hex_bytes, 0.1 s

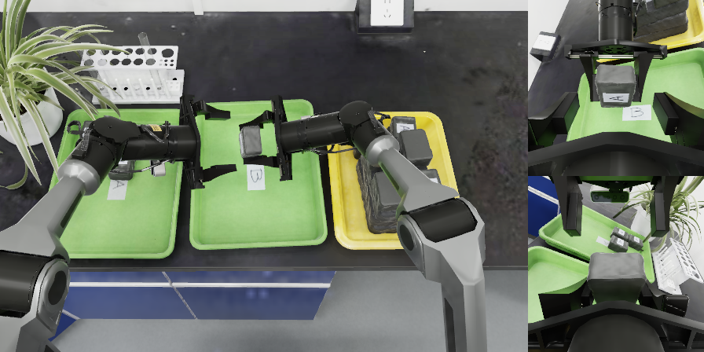R -35 748 477, -91 42 8, -12 -42 90, 53. L -75 689 445, 77 53 35, 12 42 -90, 84. Camera 896, -1 88 48, 100 1 0

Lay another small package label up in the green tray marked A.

800800800800800800DCE8028058557F6808813022
